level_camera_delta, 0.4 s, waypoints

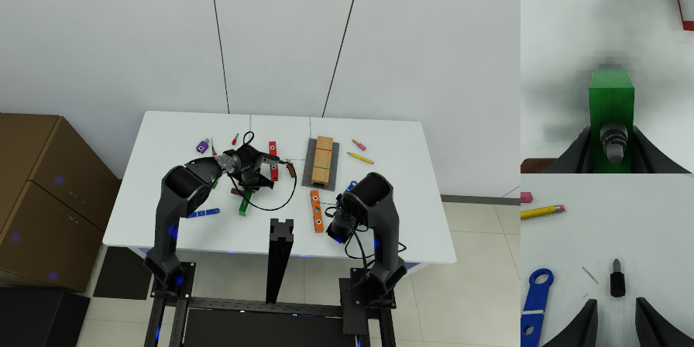R 362 981 436, 59 50 63, 72 1 -69, 28. L -41 973 491, -2 100 -2, 95 1 -31, 24. Camera 1016, -1 87 49, 100 1 0

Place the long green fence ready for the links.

R500500500500500500501 L504509501502502498476
